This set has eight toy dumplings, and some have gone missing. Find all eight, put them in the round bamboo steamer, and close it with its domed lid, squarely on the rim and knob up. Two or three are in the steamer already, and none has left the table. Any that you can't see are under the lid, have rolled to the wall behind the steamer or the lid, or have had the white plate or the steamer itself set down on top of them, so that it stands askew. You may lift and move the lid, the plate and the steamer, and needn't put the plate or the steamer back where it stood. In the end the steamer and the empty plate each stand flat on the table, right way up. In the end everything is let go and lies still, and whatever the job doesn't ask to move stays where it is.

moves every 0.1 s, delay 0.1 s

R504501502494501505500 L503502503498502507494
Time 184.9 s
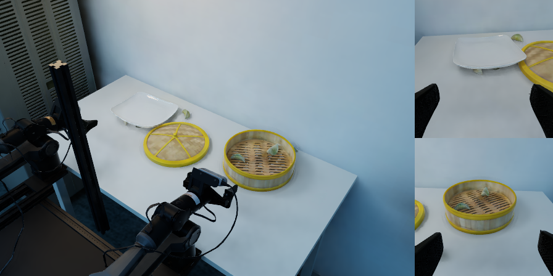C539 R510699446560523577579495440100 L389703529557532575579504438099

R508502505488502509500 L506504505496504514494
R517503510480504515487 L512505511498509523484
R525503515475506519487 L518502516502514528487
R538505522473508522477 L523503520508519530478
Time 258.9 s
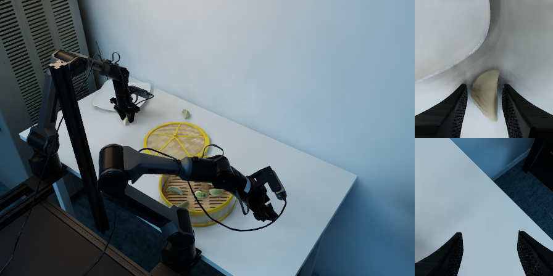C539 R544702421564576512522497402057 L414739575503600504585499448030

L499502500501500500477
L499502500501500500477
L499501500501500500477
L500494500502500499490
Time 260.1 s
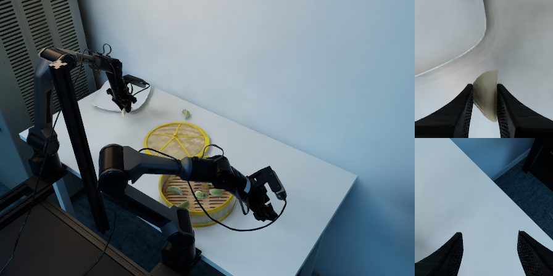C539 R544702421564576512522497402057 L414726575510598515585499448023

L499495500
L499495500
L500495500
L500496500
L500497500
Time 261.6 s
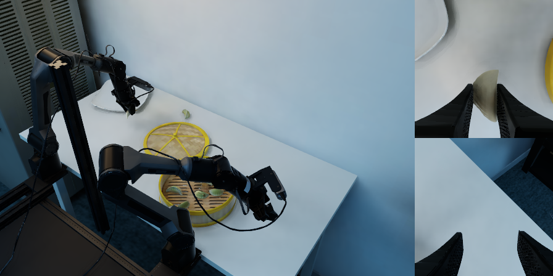C539 R544702421564576512522497402057 L422723564513598514577499436023

L539496434500529501490
L539495434501529501490
L539495434501529500490
L539495435501529500490
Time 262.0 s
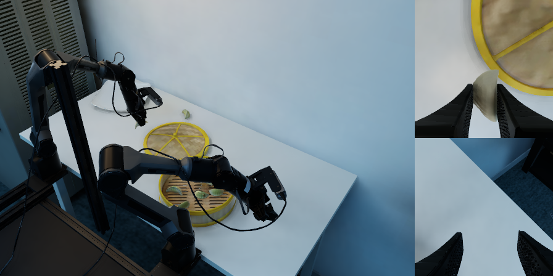C539 R544702421564576512522497402057 L436720543516598510552500415023

L539494435501529499490
L541492436502528498490
L542492437502527497490
L542493437502527497490
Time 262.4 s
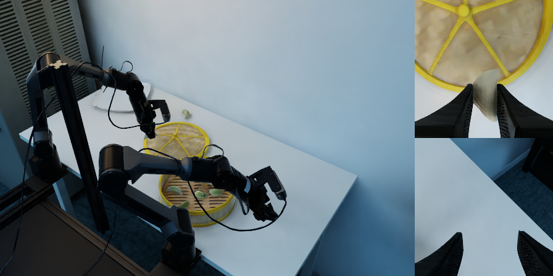C539 R544702421564576512522497402057 L449718521520598506522501402023

L542495437502526496490
L541496436502525496490
L542496436502523495490
L542496436502522495490
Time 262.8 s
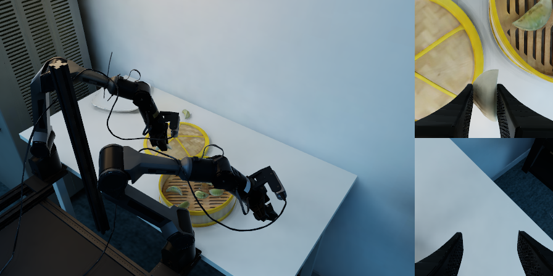C539 R544702421564576512522497402057 L463715500527596501493503400023

L541499437502521495490
L541502437501520495490
L536518445501517498490
L532532453502515501490
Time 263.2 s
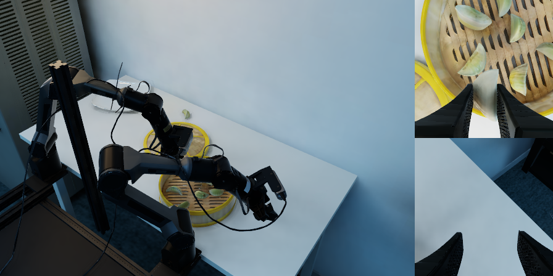C539 R544702421564576512522497402057 L478713479533594495471505405023

L522543470503510505490
L514546483503507507490
L507538492502504506490
L504530497501503505490
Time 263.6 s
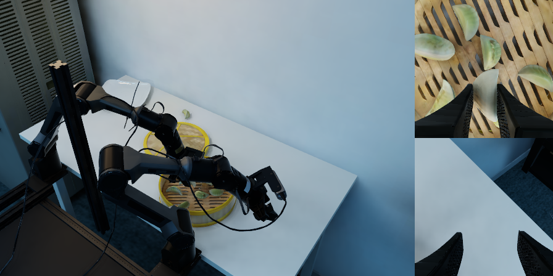C539 R544702421564576512522497402057 L485726469528596494460506409023

L502518498501502502490
L501511499
L500508499500501501517
L500508500500500501517
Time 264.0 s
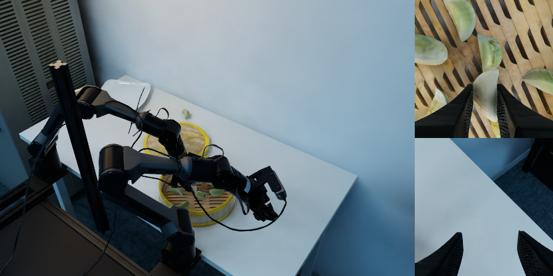C539 R544702421564576512522497402057 L485730469526596494458506409025

L500508500500501501513
L501506499
L501503499
hold
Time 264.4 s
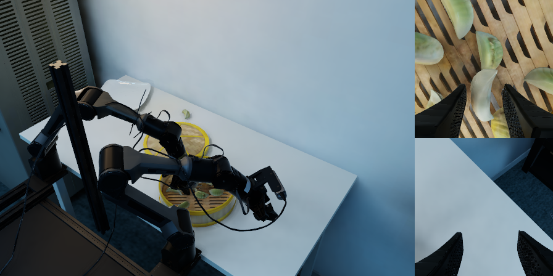C539 R544702421564576512522497402057 L485732469524597495458505409039

L502499499
L500491500499500498500
L498483500499500497500
L495468500499500495500
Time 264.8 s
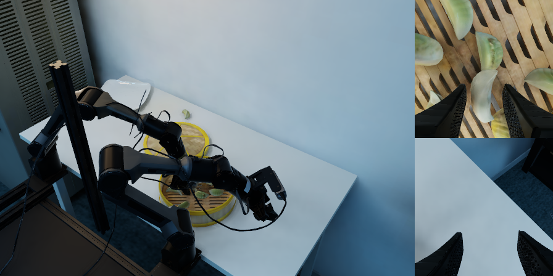C539 R544702421564576512522497402057 L485732469524597495458506410039

L494456500498501493500
L494458500498501493500
L494466501499501494500
L495481501
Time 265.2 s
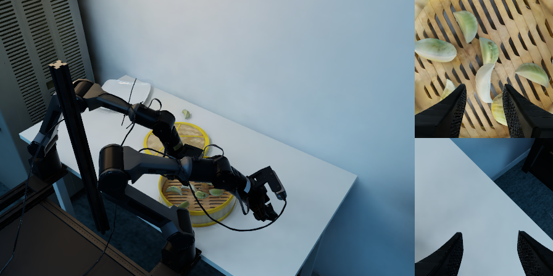C539 R544702421564576512522497402057 L484720469532595493457508410039

L496491500
L497496500
L498497500
L499497501
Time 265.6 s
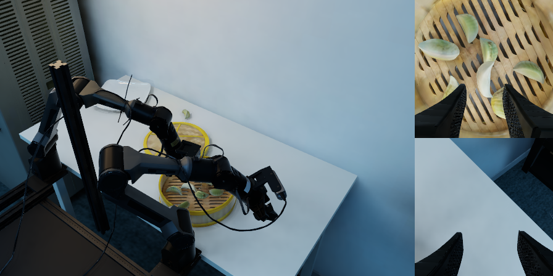C539 R544702421564576512522497402057 L483717469533594493457508410039

L499496501
L499497500
L499498500
hold
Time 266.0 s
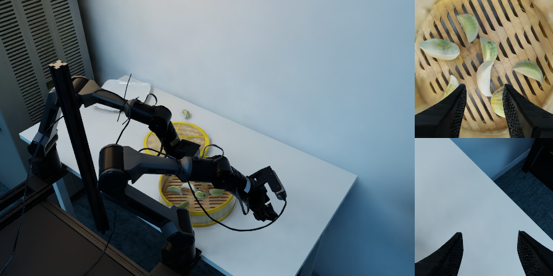C539 R544702421564576512522497402057 L483717469533594492457508410039

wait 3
L500494503499497500500
L499489507499494499500
L497489527498484500500
L494491546498475502500
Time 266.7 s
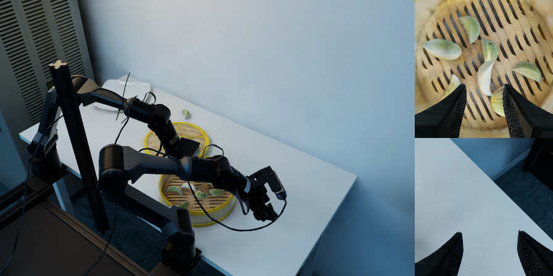C539 R544702421564576512522497402057 L483714470535593492460507409039

L492499565498466505506
L490505574499461507506
L488509577499458507506
L486511577499458507500
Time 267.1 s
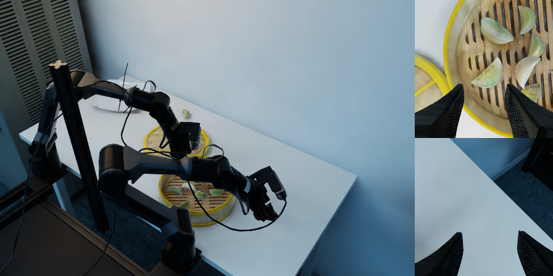C539 R544702421564576512522497402057 L482713486534594501490505401044

L486512577499458505500
L486514577499457505500
L488514577499457503506
L488512576499457502506
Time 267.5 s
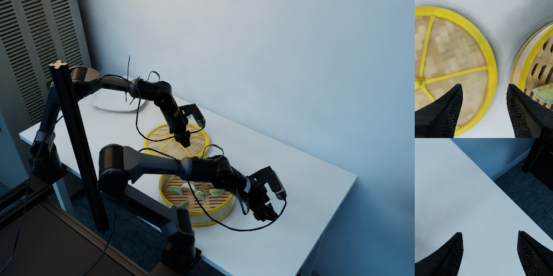C539 R544702421564576512522497402057 L478715513526595516542504409049

L489511576500457500500
L488511576501457499500
L488511577502458498500
L488511577502458497500
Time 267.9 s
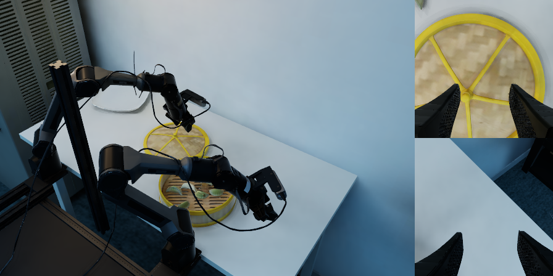C539 R544702421564576512522497402057 L476718537518595526579502439053

L488511577503458495500
L489513577504458494500
L493517572505461492500
L497520567505464492500
